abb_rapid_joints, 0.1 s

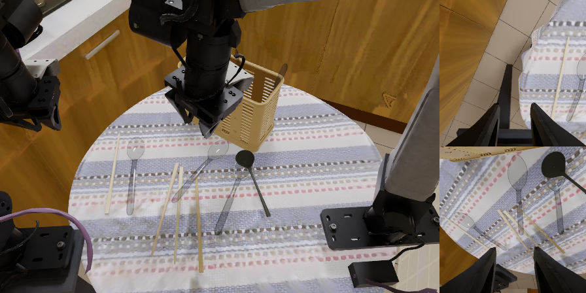R joints 62 98 79 -64 -2 106, 153 -9 152, 2 14 -99, -69 -72 -12, 38. L joints -12 72 48 -62 -1 -13, 201 268 117, 8 0 -100, 0 -100 0, 30. Camera -191 -21 553, 59 -4 -80, -7 -100 0
T_ROB_R: MoveAbsJ [62.1,97.5,79.0,-63.9,-2.5,105.8], vmax, fine, tool0;
T_ROB_R: g_MoveTo 38.0;
T_ROB_L: MoveAbsJ [-12.5,71.9,48.2,-61.9,-0.8,-12.6], vmax, fine, tool0;
T_ROB_L: g_MoveTo 30.3;

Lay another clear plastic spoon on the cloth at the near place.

T_ROB_R: MoveAbsJ [71.3,113.5,78.8,-61.7,20.4,112.8], vmax, fine, tool0;
T_ROB_R: g_MoveTo 38.5;
T_ROB_L: MoveAbsJ [-12.5,71.9,48.1,-61.7,-0.8,-12.8], vmax, fine, tool0;
T_ROB_L: g_MoveTo 30.5;
